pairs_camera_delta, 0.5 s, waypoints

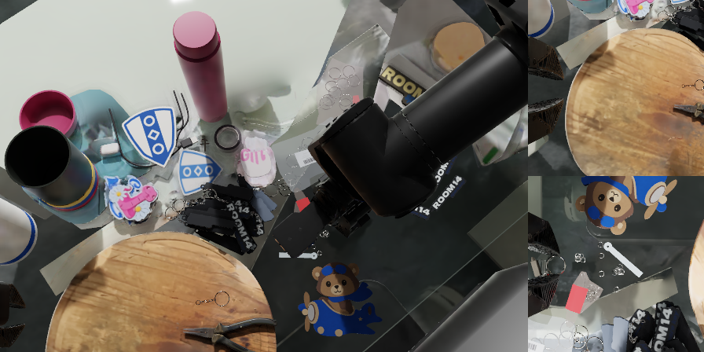R 119 70 952, 0 28 96, -64 -74 21, 24. L -354 201 802, 26 25 93, 8 96 -28, 23. Camera 976, 0 -28 -96

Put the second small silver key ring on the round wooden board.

R: position x=-65 y=+19 z=-31 rotation rx=-2.9 ry=-4.0 rz=-4.4 grip=-12 | L: position x=+0 y=+0 z=+0 rotation rx=+0.0 ry=+0.0 rz=+0.0 grip=+1
